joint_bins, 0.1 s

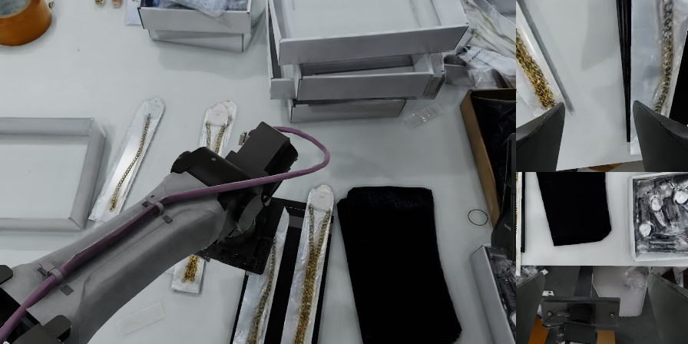R joints -10 86 111 -88 -5 -10, 274 -270 304, 45 1 -89, 3 -100 1, 87. L joints -32 112 82 -51 -5 -18, 311 40 50, 18 -1 -98, -24 -97 -4, 57. Camera 108 -15 703, 47 3 -88, 7 -100 0

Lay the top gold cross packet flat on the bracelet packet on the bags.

128 128 128 128 128 128 255 136 129 129 124 130 141 169
